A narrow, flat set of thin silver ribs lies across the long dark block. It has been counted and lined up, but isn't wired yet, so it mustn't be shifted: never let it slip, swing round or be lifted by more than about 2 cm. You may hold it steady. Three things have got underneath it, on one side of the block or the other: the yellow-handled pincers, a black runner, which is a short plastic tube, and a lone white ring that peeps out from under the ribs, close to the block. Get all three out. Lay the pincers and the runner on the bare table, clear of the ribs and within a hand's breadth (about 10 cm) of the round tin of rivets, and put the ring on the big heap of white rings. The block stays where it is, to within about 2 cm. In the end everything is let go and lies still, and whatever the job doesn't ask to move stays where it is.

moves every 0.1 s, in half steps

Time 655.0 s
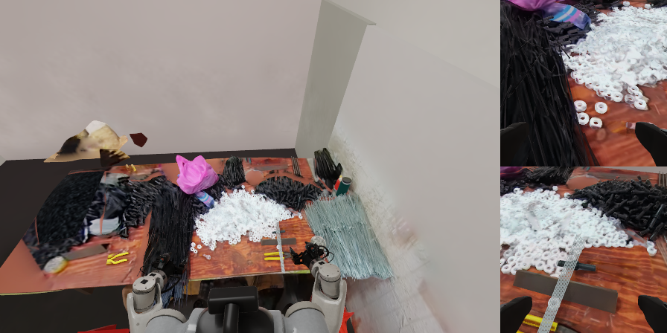C546 R556763363472556578594501533083e550755245 L410766356520559578597500475083e425752236

L507502505501502498500e500502503
L522510518502506494500e502508514
L548518536504512488500e504514529
L575526553504518483500e506520543
L601530565505524479500e507522556
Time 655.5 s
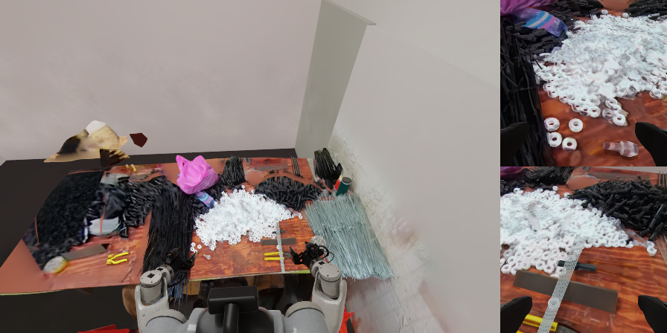C546 R556763363472556578594501533083e550755245 L422770364534555577593492465083e425755243

L627530574506530477500e509524567
L651528577508534479500e511522578
L675522574507540480500e513518587
L691518562506546485500e514514595
L700514549508550489500e513506600
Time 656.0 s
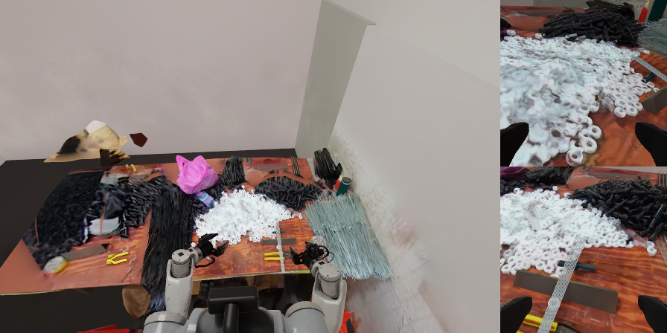C546 R556763363472556578594501533083e550755245 L466776382567541561572482433083e428760265

L700516532506550495500e513500600
L694518516506550499500e514492602
L678520500507550505500e513484600
L653530487506548512500e512478594
L629536480509544516500e513474587
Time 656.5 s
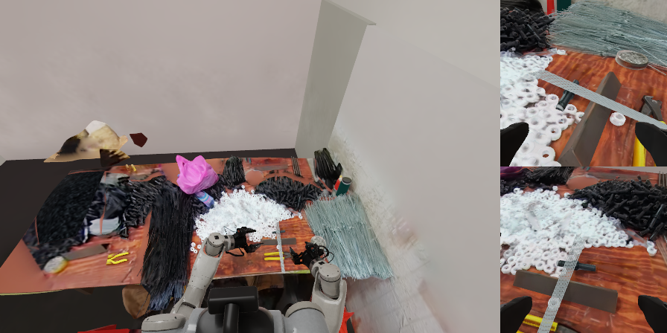C546 R556763363472556578594501533083e550755245 L513781384587541529536489407083e432757289

L598542478507540517500e511470576
L571546479506534519500e509470567
L546544486508528520500e507472556
L527540489506522519500e506474543
L513530495504514515500e504480532
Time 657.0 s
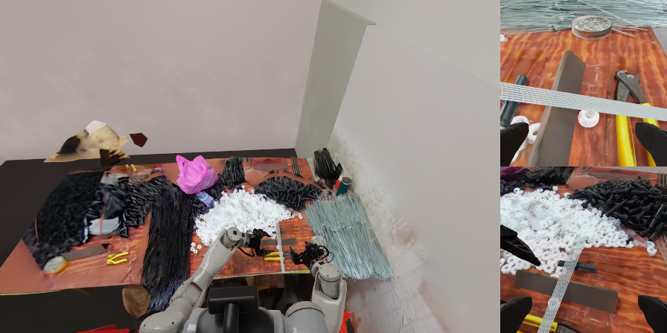C546 R556763363472556578594501533083e550755245 L527791379584554509511499401083e434750304

L507518497503508507500e502488518
L503508500e501496506
hold
hold
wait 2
R499512516496486492500
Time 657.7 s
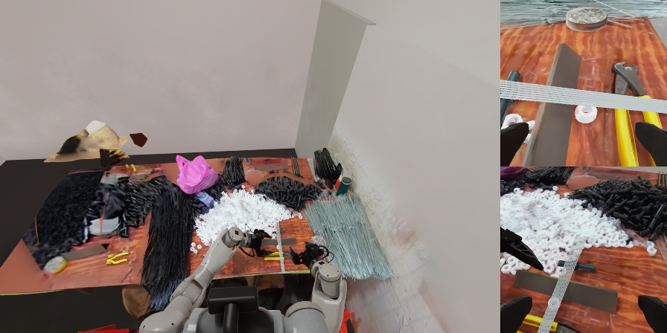C546 R556763363472556578594501533083e550755245 L528793379583556507508500400083e434749306

R498524530489472485500
R500526539487468481500
R500526539488470482500
R497528539488468482500
R497528539488468482500
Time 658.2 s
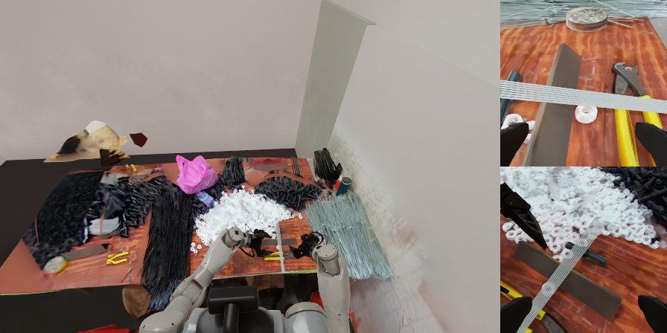C546 R556770372462570560580492560083e574750260 L528793379583556507509500400083e434749306

R500526539488468482500
R500526539487468481500
R500526539487468481500
R499526540488468482500
R500528542488468482500
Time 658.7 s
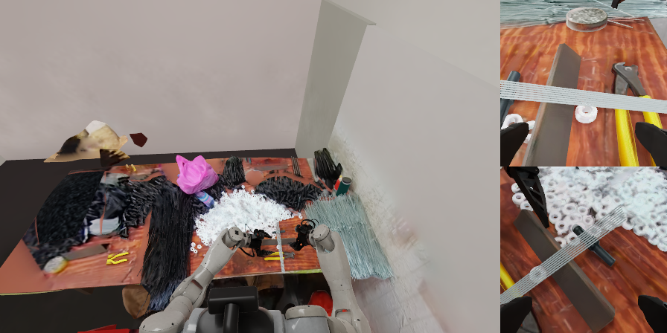C546 R555777381459581542559489580083e586741278 L528793379583556507509500400083e434749306

R501526540488468482500
R501524540489470480500
R499524540489470480500e506452585
R499522540487468481500e498450587
R506524541488468479500
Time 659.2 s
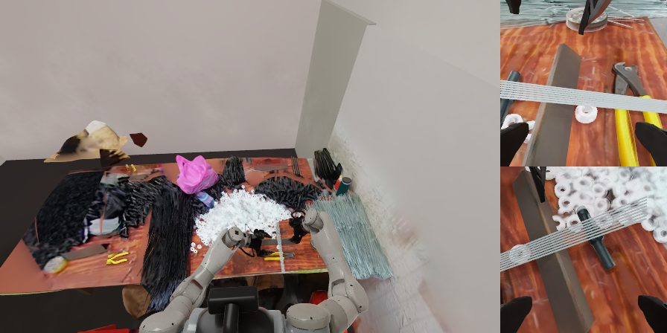C546 R555785391466592518528491596083e587730301 L528793379583556507509500400083e434749306

R501512527492482490500
R500510522494486491500
R503514524494482488500e484468550
R496514524492482490500e481464552
R504506515496490492500
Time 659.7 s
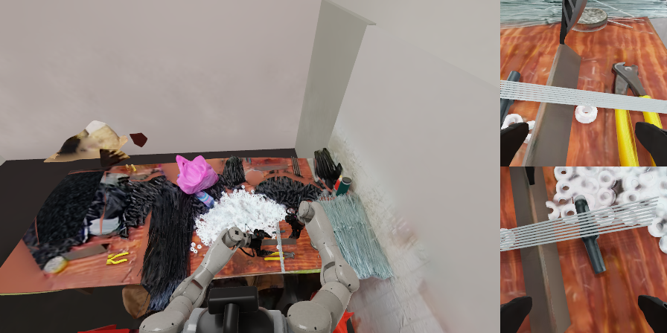C546 R555789397472596508512495599083e581724314 L528793379583556507509500400083e434749306

R501506513496492495500
R502508511495490494500
R499506512496490495500e488476528
R501504513498492496500e494474523
R508504510497492493500
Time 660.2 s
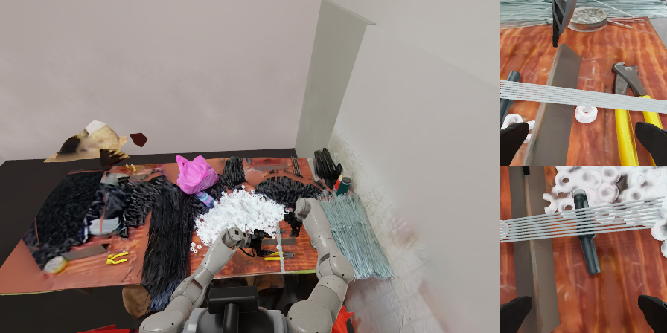C546 R555790399476597502504498600083e578721320 L528793379583556507509500400083e434749306

R502504511497492493500
R499506509496492495500
R500504507498494496500
R502500504e500486507
Re505488503
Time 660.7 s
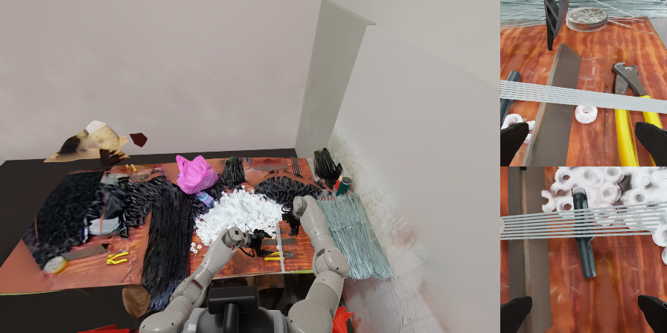C546 R554792401479598500498500600083e575719324 L528793379583556507509500400083e434749306

R506500502
hold
hold
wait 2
R492502504500496500460 L504500498503500500460
R483504507500488500460 L508502499506502499460
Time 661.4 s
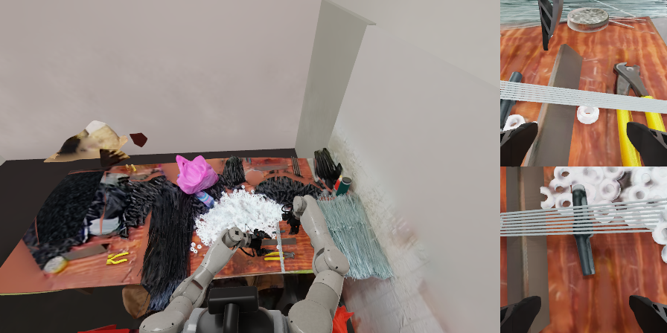C546 R554792401479598499496500600060e574718325 L528793379583555508508502400060e434749306

R478508507500484500460 L511506495506502499461
R481508506500486500479 L512510496504502498479
R483510503500486500492 L513512495505502496491
R483512503500486500500e488488514 L512514496505502496500
R483514500500492500500e493488510 L514520498506502499500
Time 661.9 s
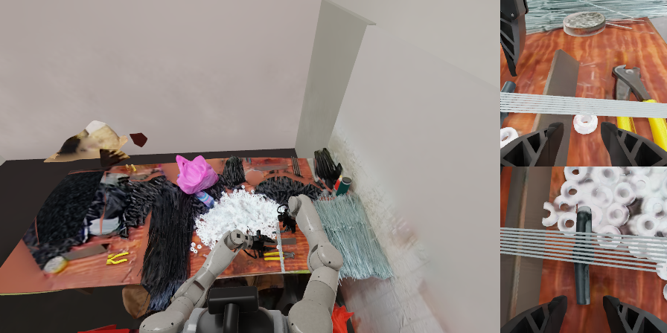C546 R549795402479598497484500599030e570717328 L532795379585552510507507400030e436749306

R488514499 L516524499
R492510497 L510516497
R491510496 L507512500
R491514496 L510512502
R491516496 L512514501
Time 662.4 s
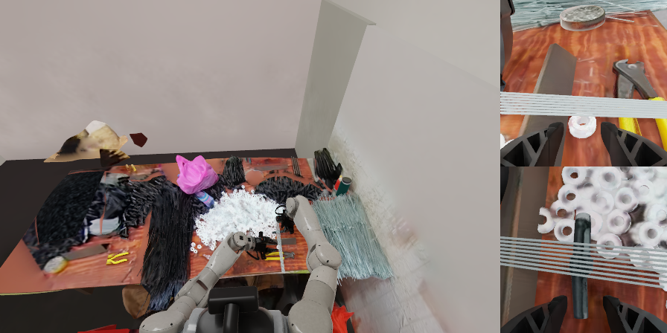C546 R546797403479598497483499599030e569717328 L535799379585552510506508401030e439749306

R493512495 L504508501
R498510496 L504504501
R496512495e500492503 L507504500
R495512497e500492503 L510504500
R504508498 L507504500
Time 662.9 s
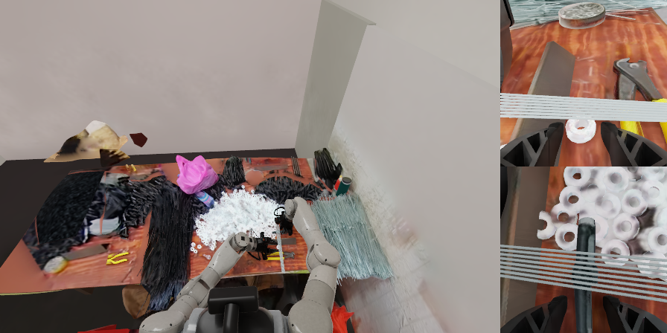C546 R545800402479598496483500599030e568717329 L537800379584553510507508401030e441748307

R500506500 L507502500
R496508499 L507502500
R497506498500500500470 L504500501502500501471
R498504496500498500470 L502500501502500501471
R500504497500498500484 L500500500500500500480
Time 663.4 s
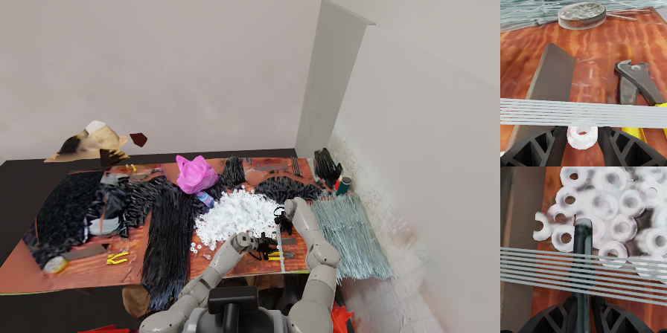C546 R545800402479598497483499599012e568717329 L538801379584553510507509401022e442748307

R500504497498500499489 L500500500500500500480
R500504497497500500489 L500500500500500500480
R500502497500500500489
R501502496
R501504496
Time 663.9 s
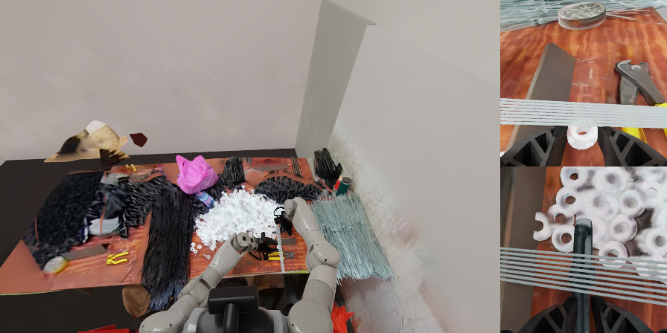C546 R545800402479598497483499599012e568717329 L538801379584553510507509401022e442748307

R500504497
R500504497
R500504497
R500504497
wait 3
R508502499 L493500500
R516500501 L486500500
R532500503 L480496498
R545500505 L475492497
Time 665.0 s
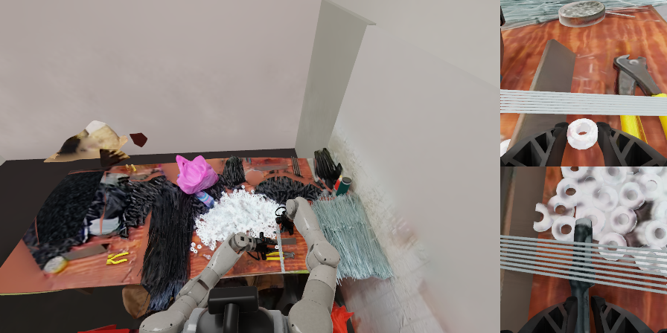C546 R548800403478598497482499598012e568716329 L535800379584553510506509401022e439749306

R559500507 L473482501
R566500507 L474476502
R573494504498516499490 L476466513497484500490
R578490501498530499490 L475462522492470504490
R577486498498536499490 L476464537492468504490
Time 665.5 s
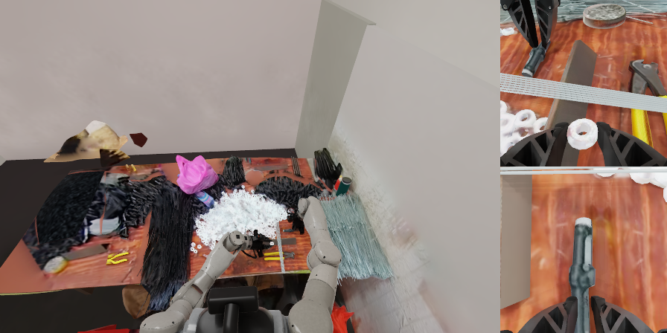C546 R565800403479598499496500600012e569715329 L528794383581556520520505402022e435751303

R568484497500538500490 L474470558493468503490
R558486494502536501490 L471486565492468501490
R551490494502534501490 L473492567492468501490
R527492497502522501490 L481498545493480503490
R519494497502520501490 L482498543496480502490
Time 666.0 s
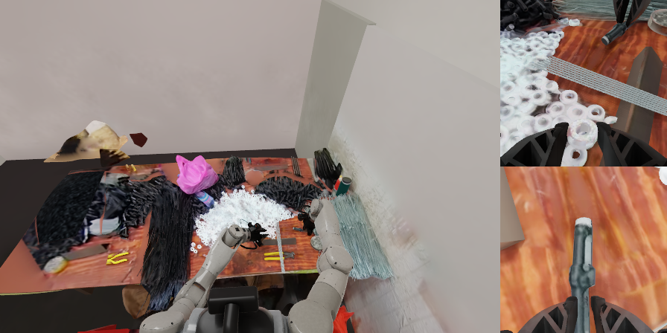C546 R577798402480598504523500597012e577714324 L522791396573559534542501409022e437750304

R521496495502528501490 L476500559498474503490
R521498495500522500490 L481500545498480503490
R516498494500520500490 L484500540498480503490
R515498496502524501490 L484502540498476503490
R516500494502522501490 L488500535496480502490
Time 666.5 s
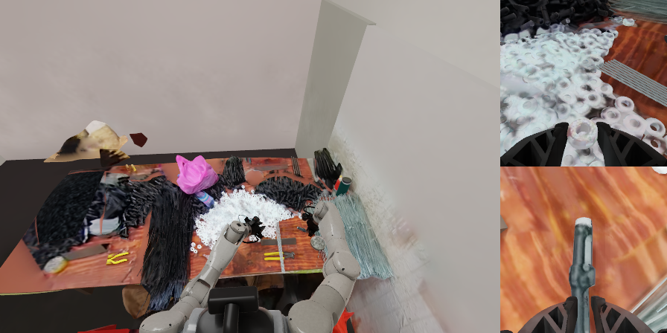C546 R582798400482598509544500590012e583715319 L517791408562562548560501420022e443749306

R507498497502512501490 L492500519496490502490
R503498500502514501490 L493502517
R506498499500520500490e513494492 L492504519
R504500498499518502490e510494492 L492504519
R506496499500512500490 L495504514
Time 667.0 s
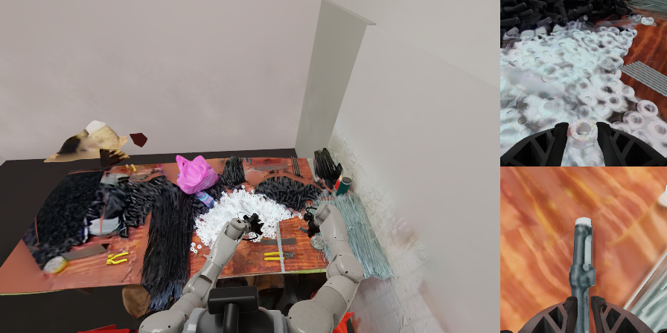C546 R584800398483598511558501581012e585715317 L515792414559563550564501423022e445746310

R502494504502508501490 L499502509
R500498503 L500502507
R500500503 L500502507
R502502501 L497504508
L498504506
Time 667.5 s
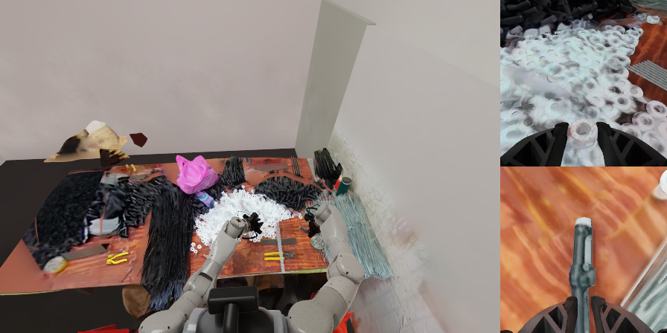C546 R585800398483598512560501580012e585716316 L515793416559563550564501423022e445745311

R500500503 L499504504
R499502504 L500502503
hold
hold
hold
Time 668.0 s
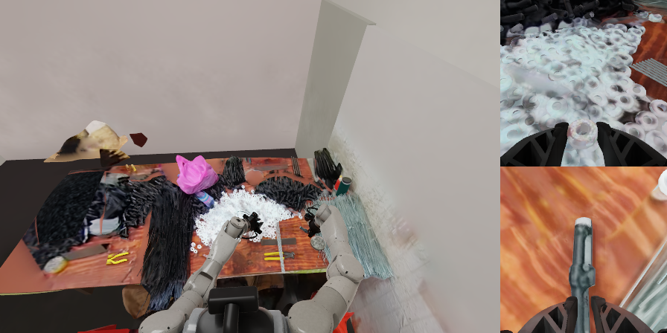C546 R585800399483598512561501580012e585716317 L515793416559563550564500423022e446744312

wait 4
R499500502501500498514 L500500500500500500514
R499500502501500498514 L500500500500500500509
R498500499500500500511 L500500500500500500506
hold
R502496501
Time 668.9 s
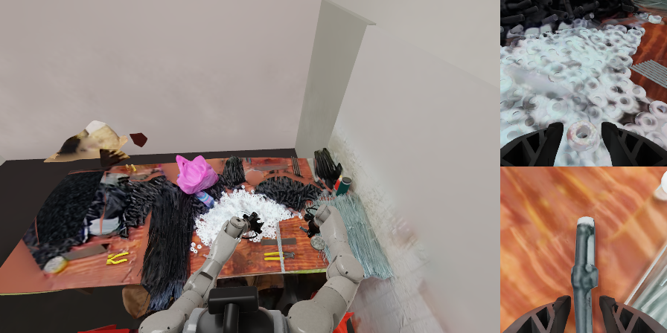C546 R585801398483598512561500580025e586716316 L515793416560563550564500423030e445744312

R500496503
R500496503
R500478503 L498490499
R499460502 L498478496
R491452496501490498500 L504476483501510498500
R482452487500482497500 L511482471501522498500
R466464469498476496524 L519494462502524501500
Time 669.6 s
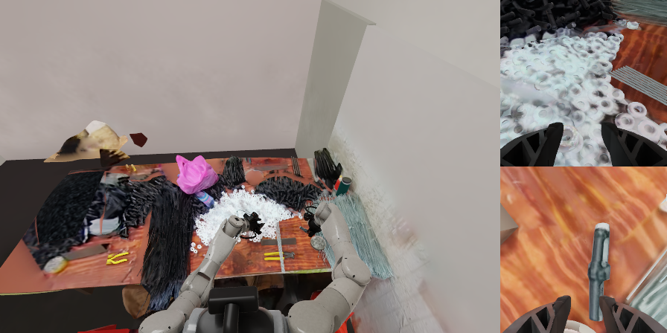C546 R583793395484598510554500584030e590713313 L516789412565562543556500417030e443745312

R458474456497472493524 L526496460503522502500
R464488460496478495514 L524498466502516501500
R464492458498480496500 L522502469502514501500
R459492450497478493500 L529502462502518501500
R453494445497476493500 L530504457502518501500
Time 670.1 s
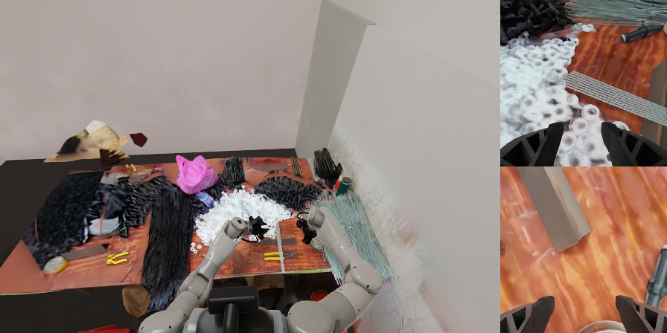C546 R573790384488599505536500593049e596710307 L524788403571562533542501409030e441745311

R447496446497474493500 L529506455503520502500
R452498450497474493500 L530508453502522501500
R458498459498478496500 L524506463502516501500
R469500468499480494500 L515508471502514501500
R472500473499480494500 L516508474502514501500
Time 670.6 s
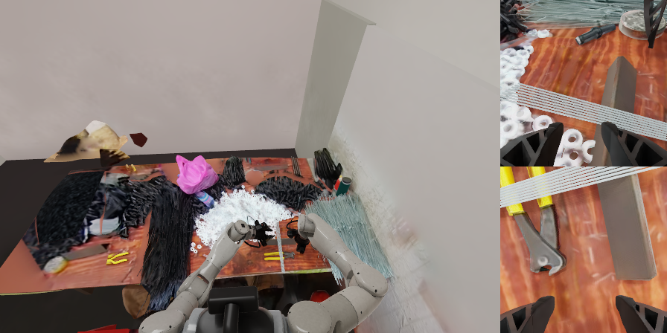C546 R563791373494600501516500599049e598709303 L530789393576561522526503404030e441746311

R473500476498484496500 L512508479502512501500
R478498482500486497500 L510506482502510501500
R485496490501490498500 L505506489502508501500
R489496492501490496500 L505506493502508501500
R490498493501488496500 L503506495500508503500
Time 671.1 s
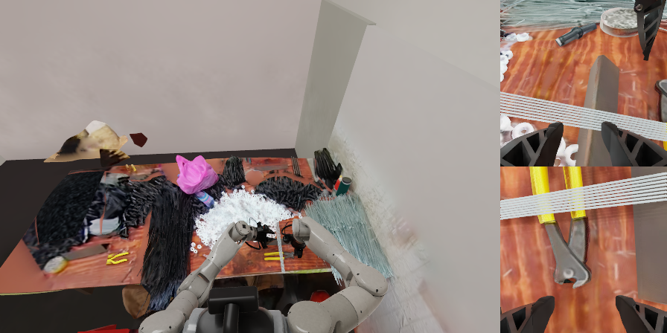C546 R559792369497600500505500600049e598709303 L533790390577561517518504402030e441745312

R487498494501490498500 L503506495499508502500
R491496496501490498500e500486507 L503504495500508500500
R491496496500490497500e499484509 L503506495502506501500
R492494497500492497500 L503506495502506501500
R490496498501492498500 L503504495500508500500
